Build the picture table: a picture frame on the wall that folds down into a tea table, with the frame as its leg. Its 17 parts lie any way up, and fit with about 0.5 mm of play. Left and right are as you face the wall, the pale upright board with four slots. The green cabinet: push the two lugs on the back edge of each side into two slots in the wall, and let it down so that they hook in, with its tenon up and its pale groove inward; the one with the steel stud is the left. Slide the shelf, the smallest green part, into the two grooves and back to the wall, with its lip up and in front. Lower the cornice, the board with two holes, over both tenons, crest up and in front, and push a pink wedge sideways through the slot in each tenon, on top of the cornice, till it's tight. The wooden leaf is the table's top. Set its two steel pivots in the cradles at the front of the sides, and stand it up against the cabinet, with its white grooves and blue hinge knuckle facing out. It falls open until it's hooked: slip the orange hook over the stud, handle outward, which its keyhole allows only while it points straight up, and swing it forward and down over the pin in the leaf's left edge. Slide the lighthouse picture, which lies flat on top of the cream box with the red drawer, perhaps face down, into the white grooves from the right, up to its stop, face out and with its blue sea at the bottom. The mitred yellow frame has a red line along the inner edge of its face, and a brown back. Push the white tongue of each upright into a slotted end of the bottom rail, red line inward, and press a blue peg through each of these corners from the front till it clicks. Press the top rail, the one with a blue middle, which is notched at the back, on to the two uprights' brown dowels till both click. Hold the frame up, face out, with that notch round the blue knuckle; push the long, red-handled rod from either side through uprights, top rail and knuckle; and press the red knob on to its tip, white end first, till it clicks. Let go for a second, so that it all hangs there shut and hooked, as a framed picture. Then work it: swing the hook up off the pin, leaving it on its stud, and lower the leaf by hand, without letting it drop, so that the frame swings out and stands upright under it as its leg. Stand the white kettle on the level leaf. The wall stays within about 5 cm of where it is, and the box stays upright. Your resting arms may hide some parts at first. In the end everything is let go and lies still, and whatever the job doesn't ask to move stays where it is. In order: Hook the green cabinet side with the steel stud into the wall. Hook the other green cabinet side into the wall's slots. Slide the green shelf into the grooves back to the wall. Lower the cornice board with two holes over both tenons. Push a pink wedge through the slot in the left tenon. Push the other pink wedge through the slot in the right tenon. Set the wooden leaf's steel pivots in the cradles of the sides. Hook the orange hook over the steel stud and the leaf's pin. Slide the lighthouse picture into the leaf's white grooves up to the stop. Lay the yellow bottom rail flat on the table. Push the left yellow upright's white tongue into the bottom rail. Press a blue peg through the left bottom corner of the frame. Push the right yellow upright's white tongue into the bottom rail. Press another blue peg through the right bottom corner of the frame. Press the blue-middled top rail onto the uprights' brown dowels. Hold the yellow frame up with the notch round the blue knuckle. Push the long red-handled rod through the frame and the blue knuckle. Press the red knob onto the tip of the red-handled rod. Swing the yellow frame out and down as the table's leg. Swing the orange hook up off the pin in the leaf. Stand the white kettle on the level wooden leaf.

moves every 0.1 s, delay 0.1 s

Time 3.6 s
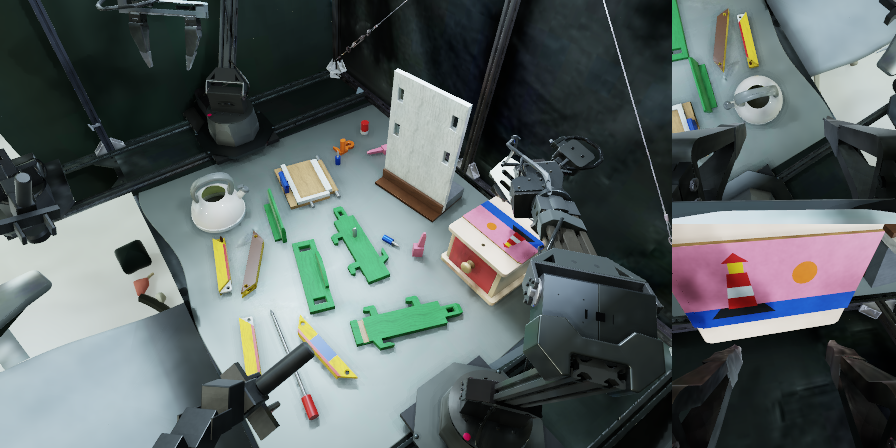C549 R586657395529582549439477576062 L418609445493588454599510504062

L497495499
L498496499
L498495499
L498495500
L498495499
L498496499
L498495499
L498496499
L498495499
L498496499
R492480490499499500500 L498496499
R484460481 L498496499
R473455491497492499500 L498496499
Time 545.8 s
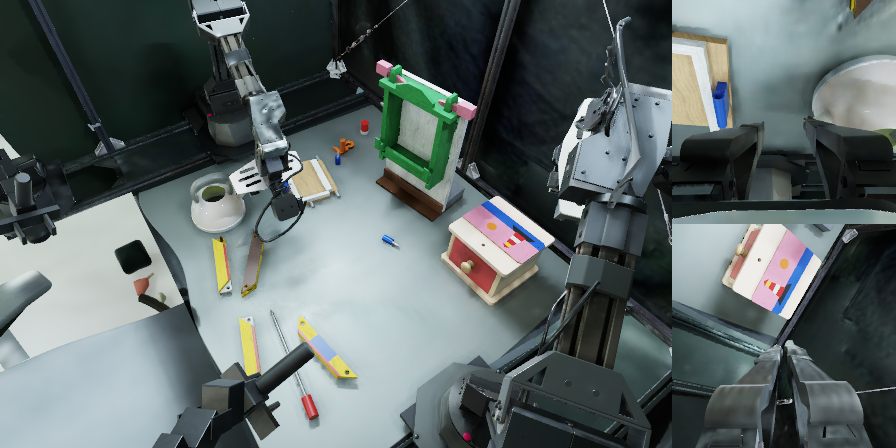C549 R575608363517589543531454583000 L456677433477587543588500547031

R501500502 L520503512500508498500
L519502514500503498500
L517501514
L514500511
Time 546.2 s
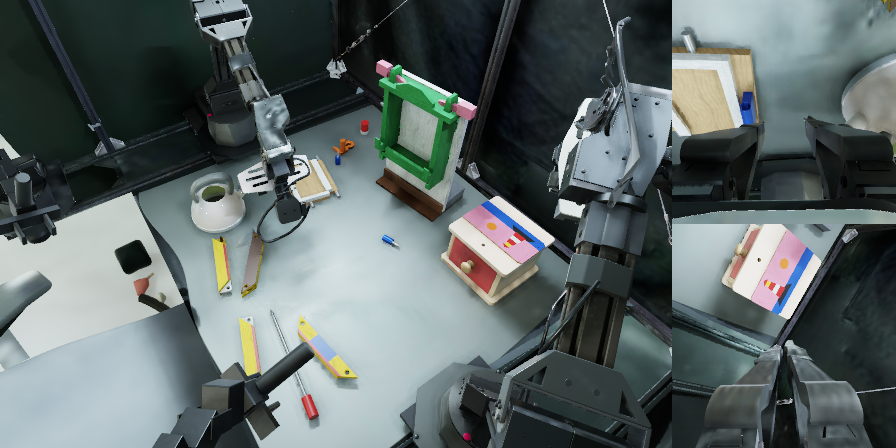C549 R575609363517589543531454583000 L462679436481587545591499541031

L511499509
L509498508
L509498508
L509498508
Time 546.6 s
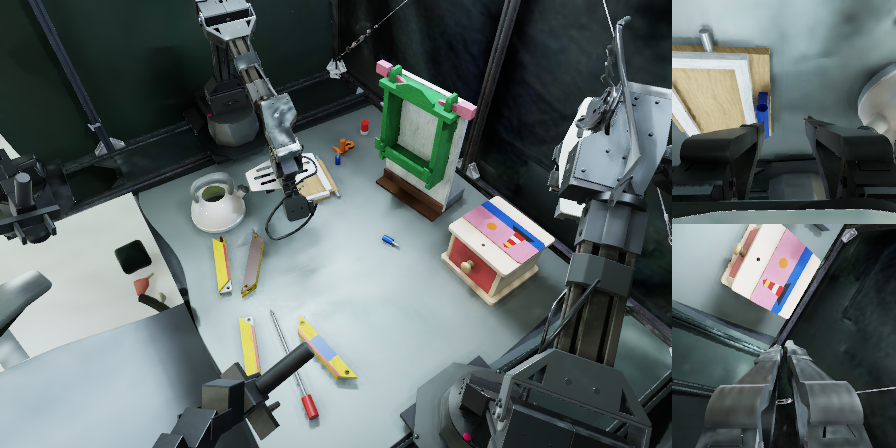C549 R575608363518589543531454583000 L464680438481587545591499541031

L509498508
L507498506
L505497504
L503496503
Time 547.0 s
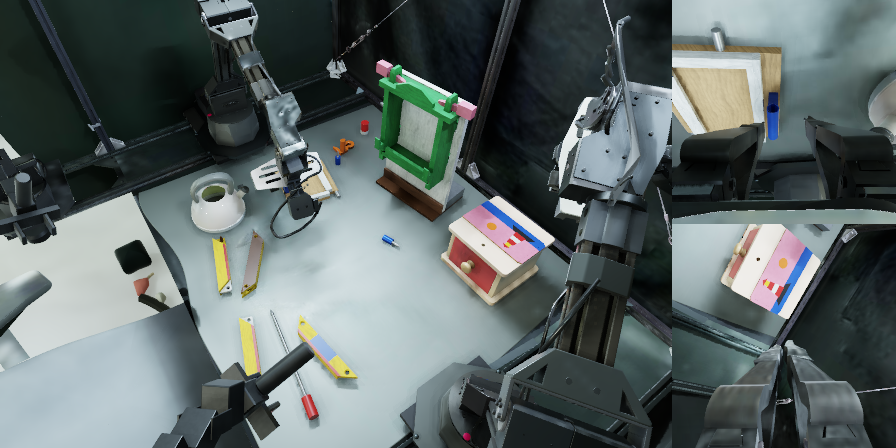C549 R575608363518589543531454583000 L466681440481587545591499541031

L502496503
L502496503
L503495502
L503495502
L502496502
L502496502
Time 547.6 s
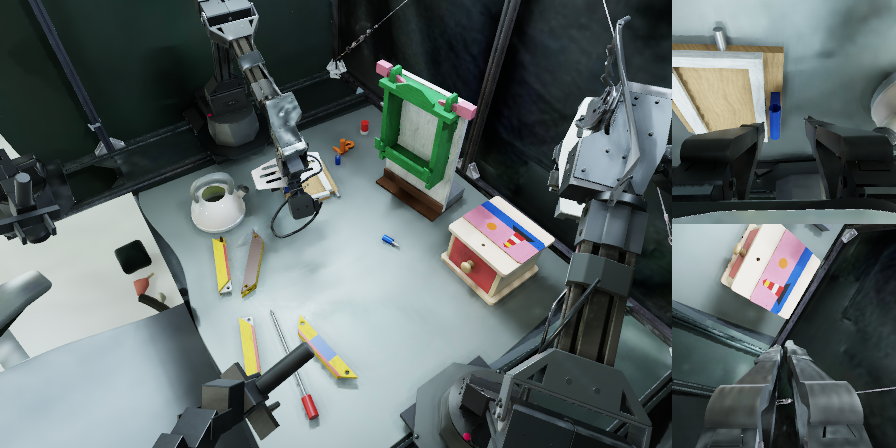C549 R575608363518589543531454583000 L466681440481587546591499541031

L501496501
L501496501
L501496501
L501496501
L502496501
L500503504
L498508507
L499509507
L499508506
L499507506
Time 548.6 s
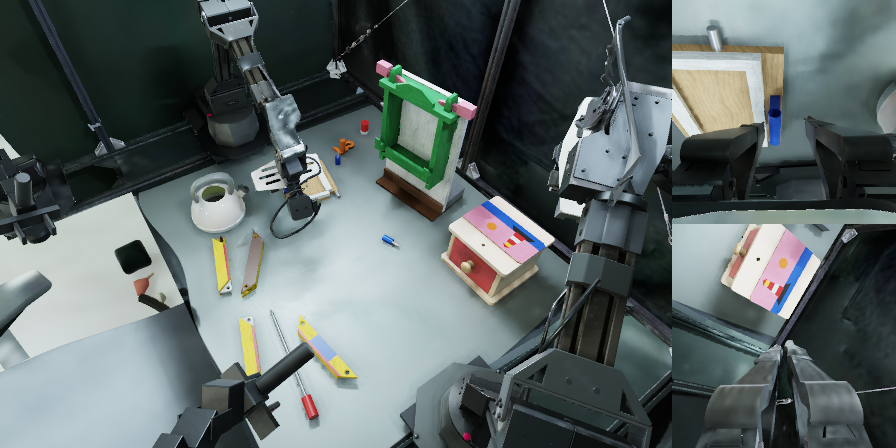C549 R575608363518589543531454583000 L466685442481587546592498540031

L500506505
L500504505
L500504504
L500505505
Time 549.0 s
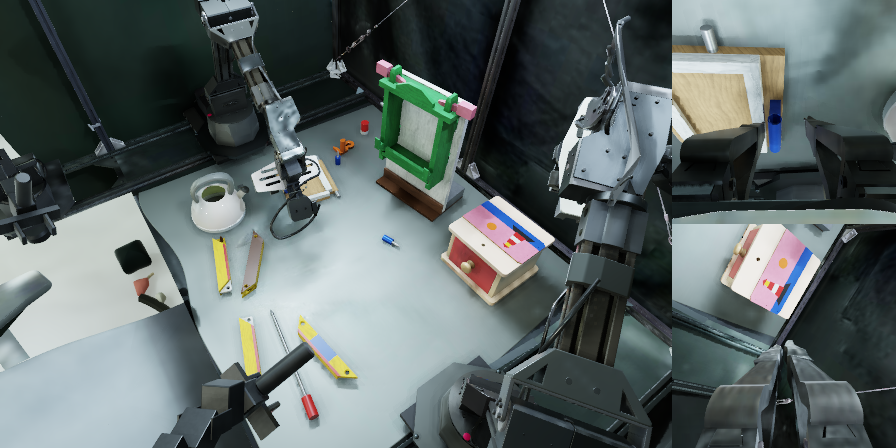C549 R575608363518589543531454583000 L465687443482587545592498540031

L499505505
L500502504
L501500502
hold
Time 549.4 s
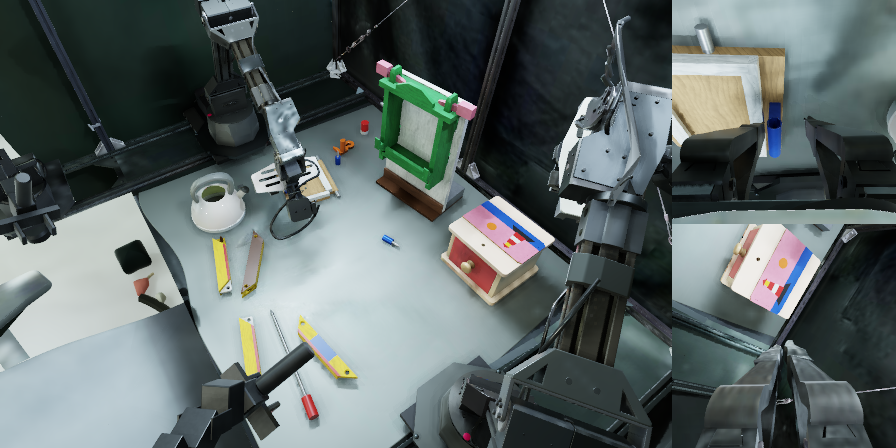C549 R575608363518589543531454583000 L465688444482587545592498540031

L501499501
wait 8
L500499500500500500468
L500499500500500500468
L500499500500500500482
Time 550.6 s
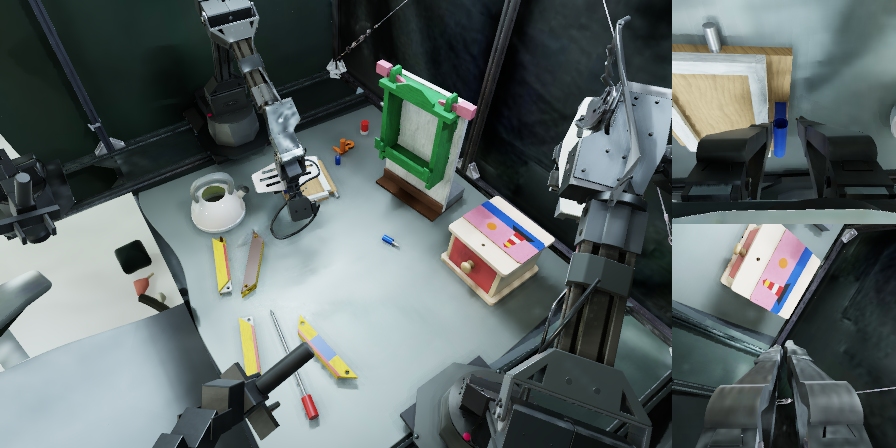C549 R575608363518589543531454583000 L465688445482587546592498540011

L499499499500500501490
L500499499499500500490
L499500500500500501490
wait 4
R498499505498493498514 L500487499
